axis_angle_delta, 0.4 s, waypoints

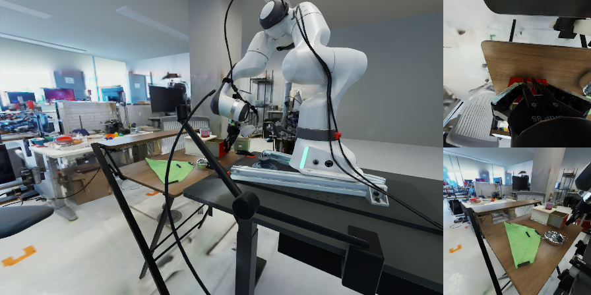R 473 -182 49, 35 -10 -93, -7 99 -13, 21. Camera -93 702 335, 55 -80 -25, -82 -57 0

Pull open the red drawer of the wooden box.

position: -0.7 0.5 0.2; rotation: -0.26 0.67 -0.70 0.2; gripper: 0.0
